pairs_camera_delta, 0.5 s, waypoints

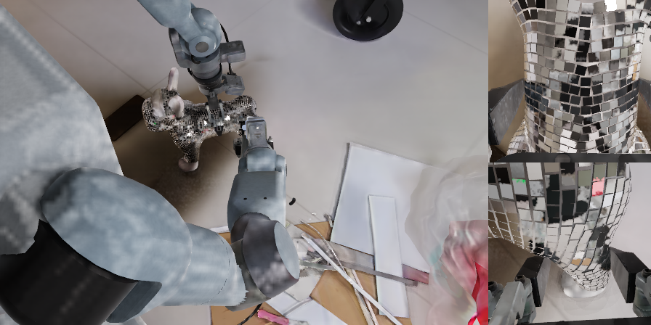R 18 -62 1334, -6 -26 96, 100 -7 5, 51. L -69 -106 1293, 8 55 83, 20 81 -55, 92. Camera 1108, 0 -56 -83

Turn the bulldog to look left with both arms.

R: position x=-10 y=+22 z=-18 rotation rx=+0.1 ry=+4.2 rz=+6.6 grip=-39 | L: position x=-6 y=-1 z=+0 rotation rx=+0.3 ry=+10.1 rz=+15.8 grip=-40
